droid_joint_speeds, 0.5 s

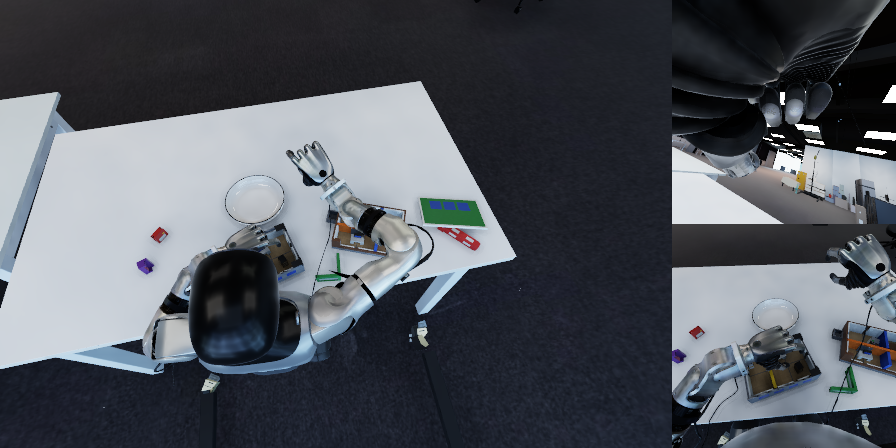R joints -82 -74 94 -10 -7 15 -37, 397 -97 231, 75 37 -55, -39 -41 -82, 28, tips -12 -77 134, -12 -117 132, 0 -81 80, 14 -82 76, 29 -85 72. L joints -6 32 -21 -29 37 -21 -28, 222 -5 93, 4 -55 -83, 53 -69 48, 38, tips -8 67 135, -11 118 133, 0 80 79, 14 84 74, 31 84 74. Camera -142 -125 831, 50 -6 -87, -14 -99 0

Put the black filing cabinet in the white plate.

[0.00, 0.00, 0.00, 0.00, 0.00, 0.00, 0.00, 0.66, 0.000, 0.000, 0.000, 0.000, 0.000, 0.000, 0.000, 0.000, 0.000, 0.000, 0.000, 0.000, 0.000, 0.000, 0.000, 0.02, -0.10, -0.13, 0.17, 0.21, -0.06, 0.17, 0.60, 0.000, 0.000, 0.000, 0.000, 0.000, 0.000, 0.000, 0.000, 0.000, 0.000, 0.000, 0.000, 0.000, 0.000, 0.000]
